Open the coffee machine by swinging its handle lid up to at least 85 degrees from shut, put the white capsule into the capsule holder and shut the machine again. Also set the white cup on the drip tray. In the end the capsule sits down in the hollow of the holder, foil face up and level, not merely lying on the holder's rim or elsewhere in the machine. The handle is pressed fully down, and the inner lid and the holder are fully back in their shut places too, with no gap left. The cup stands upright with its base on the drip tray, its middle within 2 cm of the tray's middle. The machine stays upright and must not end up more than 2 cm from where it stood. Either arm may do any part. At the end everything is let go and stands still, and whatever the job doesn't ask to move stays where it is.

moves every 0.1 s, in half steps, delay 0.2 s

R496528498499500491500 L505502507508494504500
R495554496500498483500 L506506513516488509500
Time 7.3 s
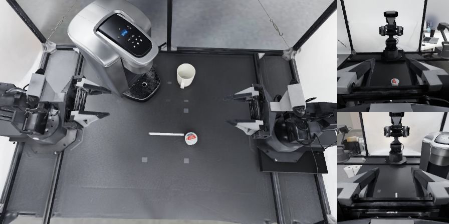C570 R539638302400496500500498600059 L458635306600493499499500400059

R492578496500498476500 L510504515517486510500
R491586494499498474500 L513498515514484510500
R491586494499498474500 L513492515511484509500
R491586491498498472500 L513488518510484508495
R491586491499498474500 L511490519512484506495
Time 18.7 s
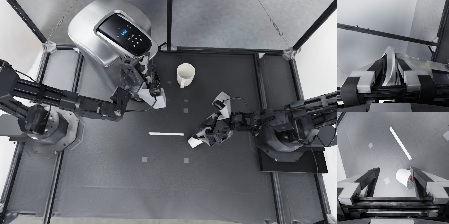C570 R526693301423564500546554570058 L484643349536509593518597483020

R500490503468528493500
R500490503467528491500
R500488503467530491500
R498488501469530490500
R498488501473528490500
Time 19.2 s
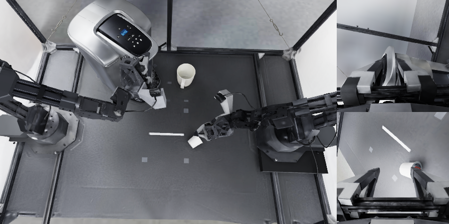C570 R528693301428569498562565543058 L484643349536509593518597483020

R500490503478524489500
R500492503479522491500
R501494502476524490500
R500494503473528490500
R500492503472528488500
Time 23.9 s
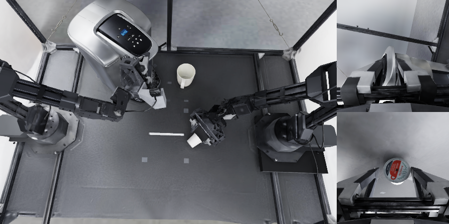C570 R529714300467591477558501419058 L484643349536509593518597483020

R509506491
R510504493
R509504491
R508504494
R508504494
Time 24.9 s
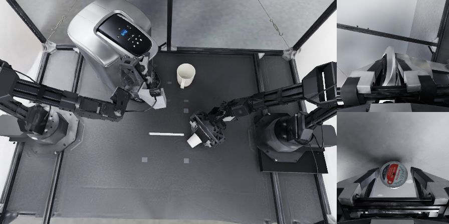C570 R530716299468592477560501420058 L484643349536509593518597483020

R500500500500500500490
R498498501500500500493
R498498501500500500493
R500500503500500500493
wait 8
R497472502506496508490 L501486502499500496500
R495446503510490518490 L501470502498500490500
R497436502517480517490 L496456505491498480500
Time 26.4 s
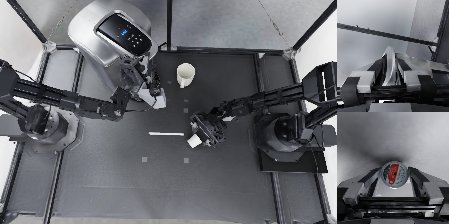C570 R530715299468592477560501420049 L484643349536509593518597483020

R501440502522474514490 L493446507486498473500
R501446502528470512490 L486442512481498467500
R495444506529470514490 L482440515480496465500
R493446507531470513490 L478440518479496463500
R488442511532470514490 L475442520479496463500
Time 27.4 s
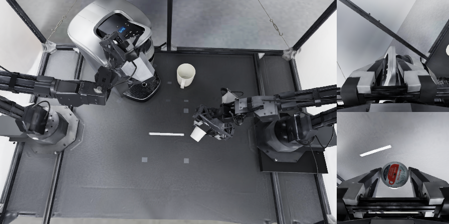C570 R529694303457590498582537456049 L478627354538520590554575461020

R479440519538478512490 L456462538478494462500
R477442519538478512490 L454466539478494462500
R476442522541478513490 L453472541476492463500
R476442522541480513490 L454482539479494466500
R476442522541480513490 L455488537479494466500
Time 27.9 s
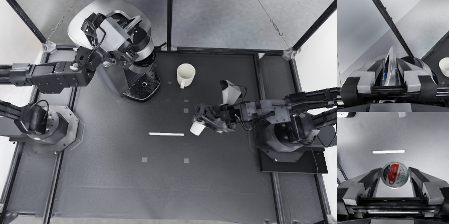C570 R527684308451586515584551483049 L469619361541525588574548452020

R473442524542482512490 L455494537481496467500
R472444527541484510490 L455500537483496468500
R472444527541484510490 L456506535481496469500
R472444527542486512490 L461508535482496471500
R471444525544486511490 L463514534483496473500
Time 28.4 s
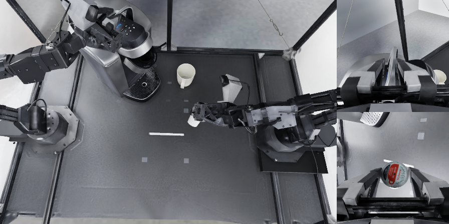C570 R523675314444576533582556510049 L460616368545527585585518450020

R470446523544486511490 L464516532483496473500
R467446526544486511490 L466518531483496475500
R468452527545488508490 L466520529484496477500
R468458527545488505490 L478520521491496487500
R468458527545490505490 L491516511495498496500
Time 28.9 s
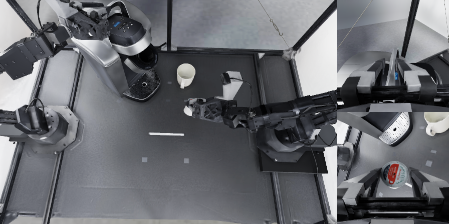C570 R519665320436560549577554535049 L452617374549527583587491451020

R465458527546490507490 L499512506
R465460527546490507490 L502512506
R463460528545490505490 L500514507
R466464531545492505490 L500512507
R467466533545492505490 L502514506
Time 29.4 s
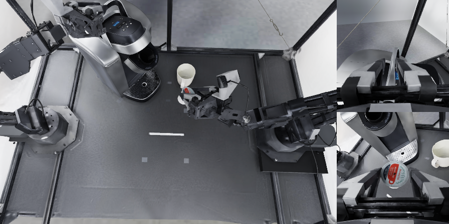C570 R513658327431539561572541556049 L450617375549527583587485453020

R467466533545490505490 L501510504
R466472531546490502490 L504510502
R467474530543490502490 L503506500
R477484519530494501490
R479486515526494502490
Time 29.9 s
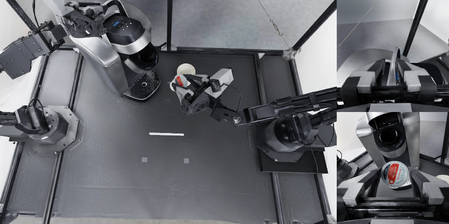C570 R506651334426517565567522571049 L449619376548528583587486454020

R478486513524492503490
R480486517524494503490
R483486514520496503490
R482488510517494503490
R483488507517494503490
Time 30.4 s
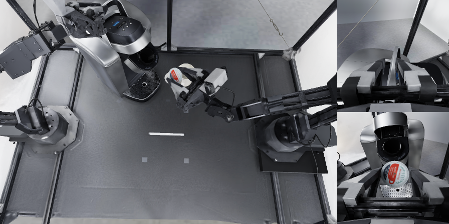C570 R502649338423504564564508577049 L449619376548528583587486454020

R484488511516494501490
R482486510514494502490
R487486506510496503490
R491488501505498504490
R493488497
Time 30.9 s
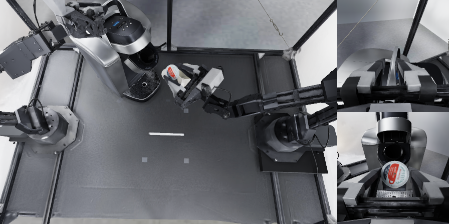C570 R499648340420498561561498580049 L449619376549528583587486453020

R494490499
R494488499
R494490499
R494492499
R498496501
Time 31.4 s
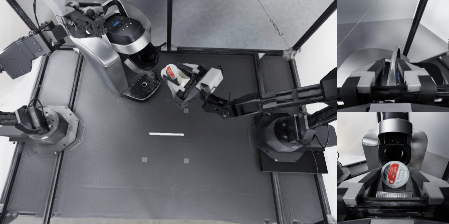C570 R499648340420497560560497580049 L449619376549528583587486453020

hold
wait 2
R484480511503502505490
R470462523507502507490
R456448538510504508490
R447444547512506506490
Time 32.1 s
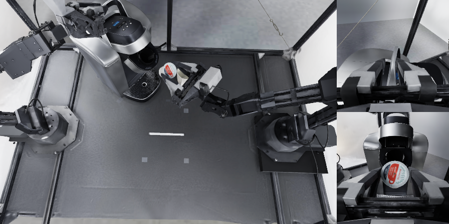C570 R497645341420494560560498580049 L449619376549528583587486453020

R458460537507504503490
R473480521
R483490514
R484494509
R488492511
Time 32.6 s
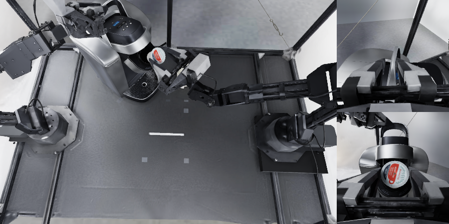C570 R488637348422488562562497578049 L449619376549528583587486453020

R489492512
R492494510
R497498507
R498496501
R500496500
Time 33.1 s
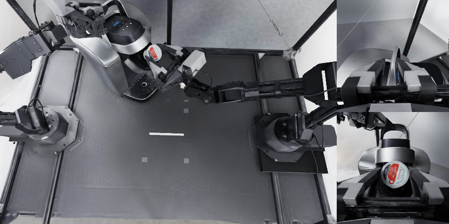C570 R485636350422489562562497578049 L449619376549528583587486453020

hold
hold
hold
R502496503
hold
R501496502
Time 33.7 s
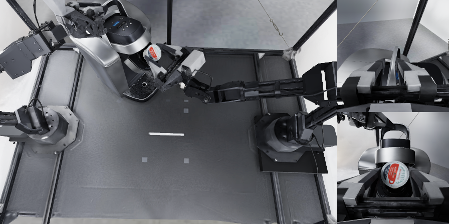C570 R485636350422489562562497578049 L449619376549528583587486453020

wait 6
R498502501
R495508503
R493512505499500498490
R493516507498500497490
R491520509
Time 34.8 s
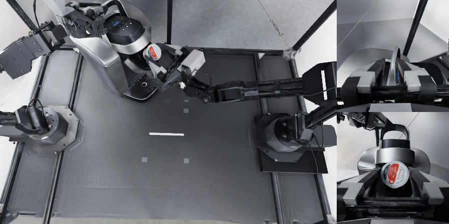C570 R485636350422489561562496578049 L449619376549528583587486453020

R491520509495500496490
R490520510495500496490
R491520511494500495490
R490518510495500493490
R490520510495500493490
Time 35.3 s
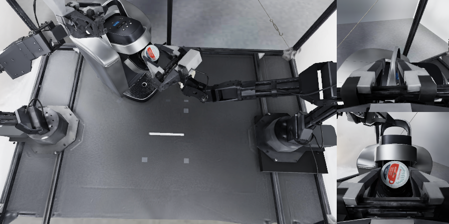C570 R483639351422491561562496578049 L449619376548528583587486454020

R491520511494502492490
R492518510494502492490
R491518509493500493490
R491518511493500493490
R492518513494500492490
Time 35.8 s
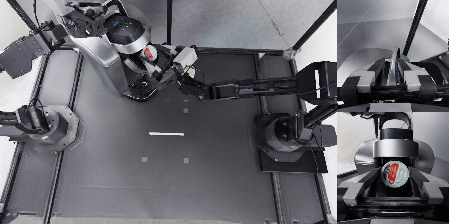C570 R482641352421497562562496578049 L449619376548528583587486454020

R494514509497502495490
R497510507
R498506501499500498514
R500506503500500500511
R500506503500500500508
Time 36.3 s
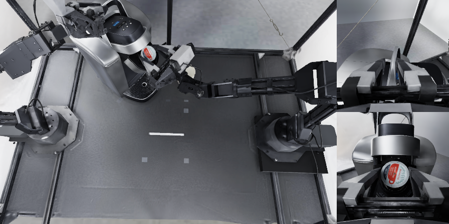C570 R480643354422502562562497578050 L449619376548528583587486454020

R500504503
R501504502
R501504502
hold
hold
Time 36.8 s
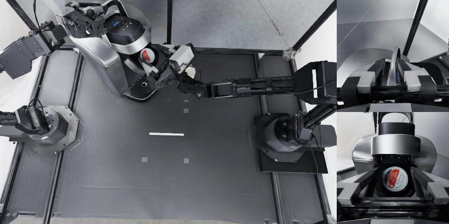C570 R480643354422502562562496578058 L449619376548528583587486454020

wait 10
R522500482
R546494465
R563484451 L508498494503500505500
R568474440501496502500 L514494488508500511500
R571478441 L522492482509502516500
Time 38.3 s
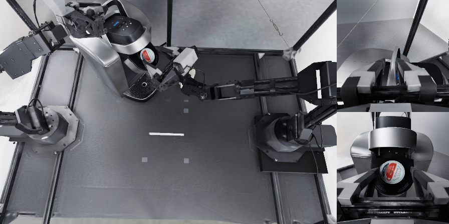C570 R485645352422503563563497578058 L449619376548528583588487454020

R570484443501492502500 L526486482510504518500
R572488442501490502500 L526484484511504516500
R571492445501488502500 L531484481511504516500
R570496443500488500500 L533482477513504518500
R570496446500488500500 L535484473514506520500
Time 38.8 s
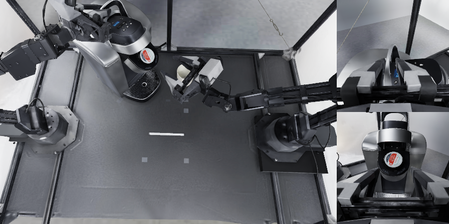C570 R499642340420502559559497581058 L452619374545529585588501453020

R570496443500488500500 L536486475514506520500
R570502443500488500500 L536490475514506520500
R570504443502486499500 L537490472514506520500
R569504445502486499500 L537492472514506520500
R568504447502488499500 L537496472514506520500
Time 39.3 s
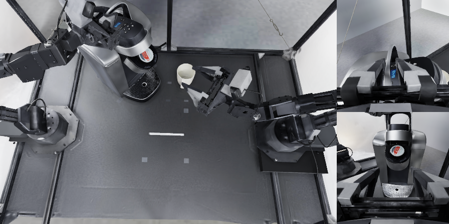C570 R515640329415501552552499585058 L458617370542528586585521452020

R567508446500488497500 L538498471515506521500
R565508447500488497500 L537500472515504521500
R565510447499486498500 L537502472515504521500
R565512447500486497500 L538504471516504523500
R563514451499488496500 L537508472513506522500
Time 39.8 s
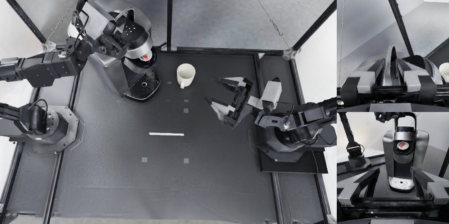C570 R530639318410499544544499590058 L465618365539526588578540453020

R555514454499490496500 L538510471517506525500
R552514456499490496500 L541516468521506529500
R531516471502494496500 L544522465523506533500
R511516485504496495500 L544526465523506533500
R500514497505500494500 L539530468523504533500
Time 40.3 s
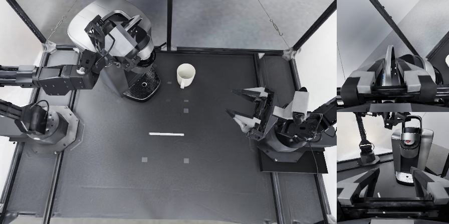C570 R543638308407499537537502593058 L472622359537522590565563458020

R497512495505498494500 L535532470523504533500
R495512493505498494500 L530536474525504532500
R495514493507498495500 L529538475525506532500
R497510495505498497500 L524544476523506533500
R498506497 L519546479522504531500
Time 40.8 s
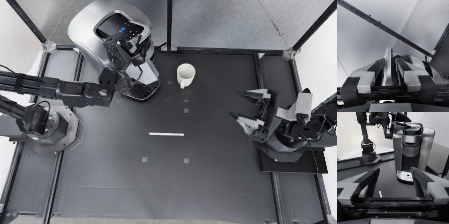C570 R544639308407499536536501593058 L480629354535515592544584469020

L515548482523504530500
L511546485522504528500
L505530489514504517500
L501526492511502516500
L501524494513502515500
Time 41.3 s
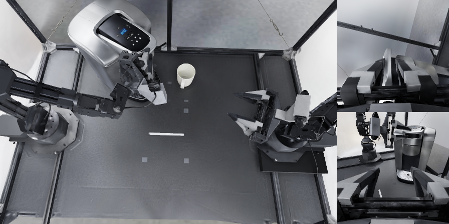C570 R544640307407500536536499593058 L485639350536508593522596483020

L501526494513502515500
L498518497509500509500
L495514496506500508500
L497516495507500510500
L495516496509500509500
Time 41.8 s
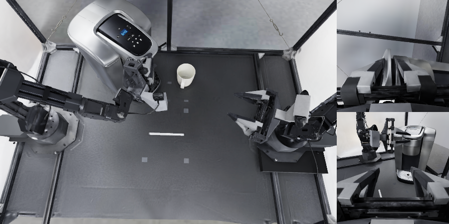C570 R544640307407500536536499593058 L486644349537505593512599490020

L496518498509500509500
L494514499507500507500
L493510497503500505500
L496510498
L496510498
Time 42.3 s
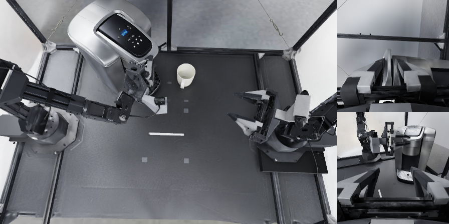C570 R544640307407500536536499593058 L486646349537502593505600496020

L494510499
L494510499
L494510499
L496508498
L494508499
L494510499
L494510499
L494508499
L496510498
L491498491494500495518
L488486486489498488518
L480488458489496484514
L474484435491498480506
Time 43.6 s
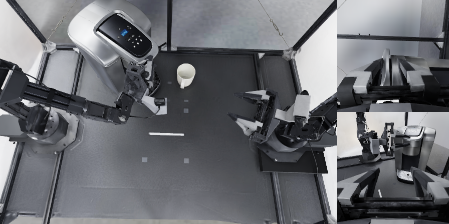C570 R544640307407500536536499593058 L486647349537503593504600495031

L477486433494498485500
L491504455490494475500
L504522478485490464500
L520536493480486461500
L530536501480486461500
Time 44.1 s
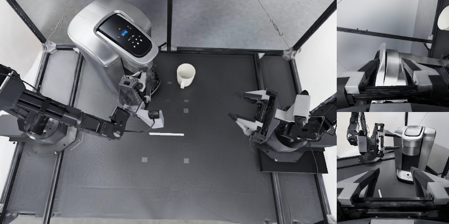C570 R544640307407500536536499593058 L483649337536506593516598487041

L532536504480486458500
L532536507480486458500
L530536511480486458500
L532536511480486458500
L534536510478488459500
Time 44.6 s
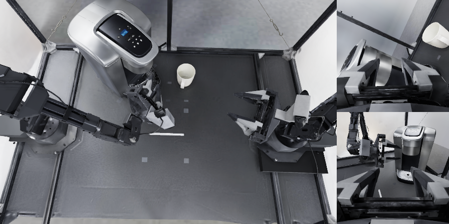C570 R544640307407500536536499593058 L489660337530512595544586475041

L532536511478486459500
L534536513480486458500
L535536512480486458500
L535534512480486458500
L535534512478486459500
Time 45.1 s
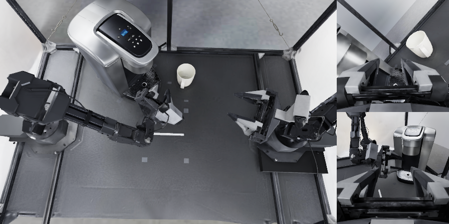C570 R544640307407500536536499593058 L496672338525519595569565468041

L534534510478486459500
L535534512480488458500
L535532512480486458500
L532528511482488461500
L524512510487490470500
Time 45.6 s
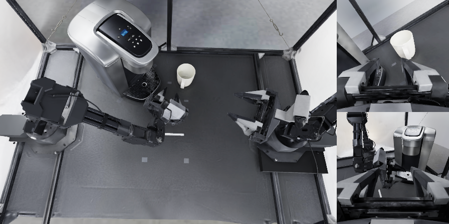C570 R544640307407500536536499593058 L503684339523528593587537467041

L521508509490492475500
L520506508491492477500
L517502510489492478500
L517498510492494481500
L512492511496494483500
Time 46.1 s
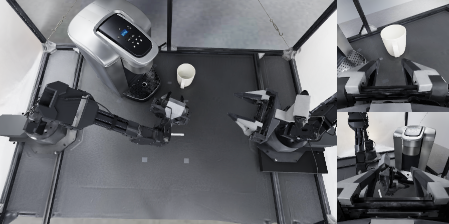C570 R544640307407500536536499593058 L507691340523533591594517470041

L511490509497496485500
L513490508496496483500
L514492510494494485500
L512490511495494486500
L509484509498496490500
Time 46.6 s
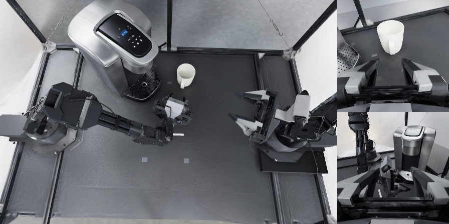C570 R544640307407500536536499593058 L509695340524536590596508472041

L506480508499496491500
L503478508500498493500
L504478509501498492500
L506476508503498493500
L503480508
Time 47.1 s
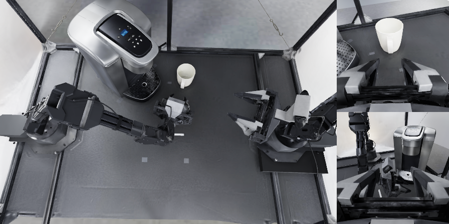C570 R544640307407500536536499593058 L510696340524537590596504473041

L502482503
L502486503
L501488502
L502490499
L502492499
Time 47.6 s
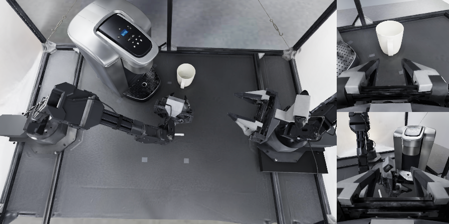C570 R544640307407500536536499593058 L510695341524536590596503474041

L500494500
hold
hold
hold
hold
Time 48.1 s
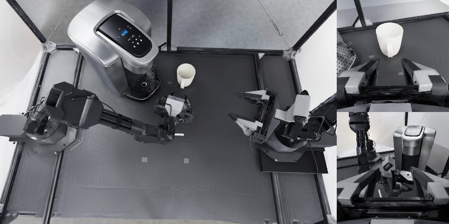C570 R544640307407500536536499593058 L510694341524535590596502474041

L508512526
L518526546
L515526546
L509538548500498503495
L512534538500500503495
L512536535
L512534531
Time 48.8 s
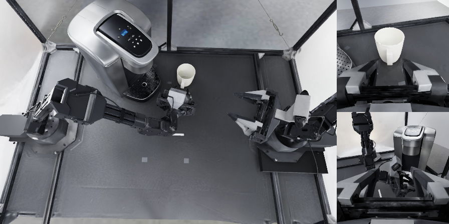C570 R544640307407500536536499593058 L513695349524535591597500474038

L505530521
L504528517
L505526514
L504528517
L503526518
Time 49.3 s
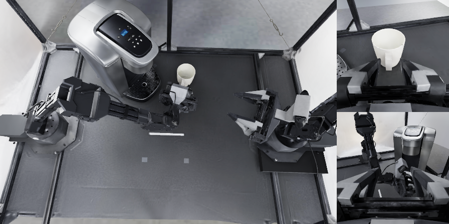C570 R544640307407500536536499593058 L515697354524535590597500474037

L504526519
L504524517
L502524510
L503522505500502503493
L500522503499502506493
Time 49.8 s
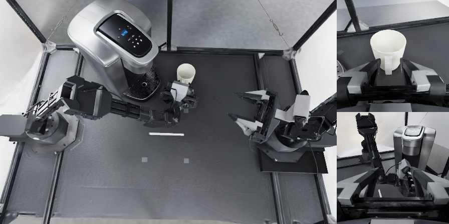C570 R544640307407500536536499593058 L515699358524535591597500474037

L500522500
L498520501
L498522501
L498516501
L497510500498500501493
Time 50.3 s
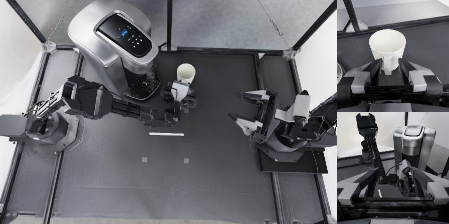C570 R544640307407500536536499593058 L516700358524535590596501474030

L498504501500500500493
L499504498
hold
hold
hold
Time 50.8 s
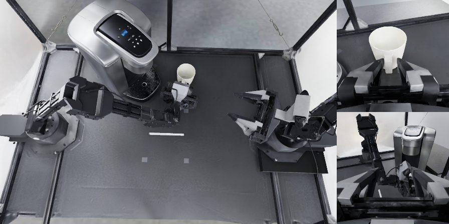C570 R544640307407500536536499593058 L516701358524536590596502474024

L498502501500500500476
L498502501500500500476
L500500500500500500484
L500500500500500500484
L498500501500500500484
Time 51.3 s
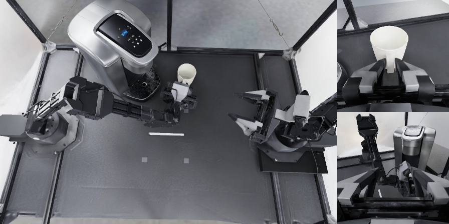C570 R544640307407500536536499593058 L516701358524536590596501474016

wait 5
L500468500
L500436500
L465418488500494500490
L432410477499490496490
L418434470499490496490
L419462461500492497490
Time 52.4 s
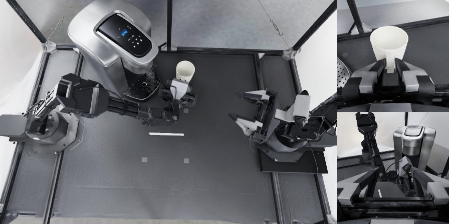C570 R544640307407500536536499593058 L512695358522536591597503476016

L422480459500492497490
L447484469
L446486475500496497490
L436486474500494497490
L424490472499494498490
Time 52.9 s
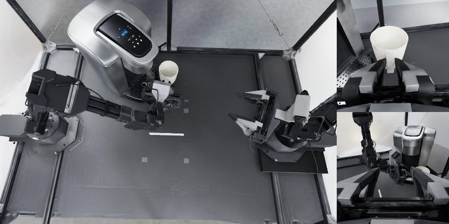C570 R544640307407500536536499593058 L496689353516536592598502482016

L426492478499494498490
L435494484
L443498491500496500490
L452498494
L473498492
